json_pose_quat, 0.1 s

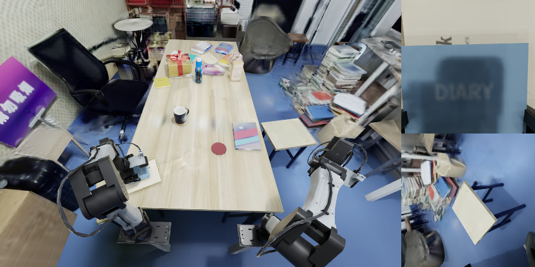R 234 -506 222, 41 -69 -59, -46 41 -79, 98. L 248 338 51, 19 -28 -94, -90 -43 -5, 81. Camera -113 34 802, 64 -1 -77, 2 -100 3
{"right": {"position": [0.234, -0.506, 0.222], "rotation": [0.076, -0.317, 0.835, -0.444], "gripper": 0.098}, "left": {"position": [0.248, 0.338, 0.051], "rotation": [0.069, 0.830, -0.531, 0.157], "gripper": 0.081}}

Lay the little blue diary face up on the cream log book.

{"left": {"position": [0.241, 0.333, 0.037], "rotation": [0.089, 0.832, -0.528, 0.146], "gripper": 0.040}}
